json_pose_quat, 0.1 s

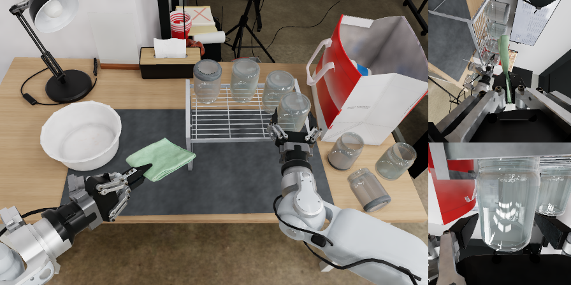R 701 -245 229, 99 -14 0, 14 99 0, 87. L 475 101 327, 69 -70 -16, 32 10 94, 6. Camera 153 14 857, 58 -6 -81, -5 -100 4
{"right": {"position": [0.701, -0.245, 0.229], "rotation": [0.705, 0.051, 0.706, -0.051], "gripper": 0.087}, "left": {"position": [0.475, 0.101, 0.327], "rotation": [0.631, 0.653, 0.391, 0.152], "gripper": 0.006}}

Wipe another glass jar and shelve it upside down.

{"right": {"position": [0.682, -0.243, 0.244], "rotation": [0.705, 0.050, 0.706, -0.050], "gripper": 0.088}, "left": {"position": [0.476, 0.102, 0.327], "rotation": [0.622, 0.671, 0.355, 0.192], "gripper": 0.000}}
